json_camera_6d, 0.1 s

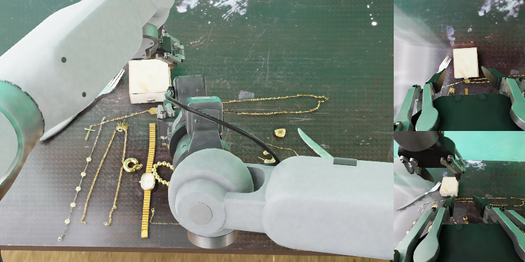R -17 -49 972, -9 -37 92, 99 -8 6, 45. L -88 -103 1037, -3 22 98, 100 -8 5, 81. Camera 885, 0 -53 -85
{"right": {"position": [-0.017, -0.049, 0.972], "rotation": [-0.051, -0.926, -0.375, 0.995, -0.081, 0.064], "gripper": 0.045}, "left": {"position": [-0.088, -0.103, 1.037], "rotation": [-0.088, -0.973, 0.213, 0.996, -0.079, 0.052], "gripper": 0.081}}

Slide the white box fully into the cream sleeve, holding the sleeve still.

{"right": {"position": [-0.017, -0.049, 0.972], "rotation": [-0.051, -0.926, -0.374, 0.995, -0.081, 0.065], "gripper": 0.044}, "left": {"position": [-0.089, -0.106, 1.026], "rotation": [-0.084, -0.973, 0.214, 0.996, -0.076, 0.049], "gripper": 0.081}}
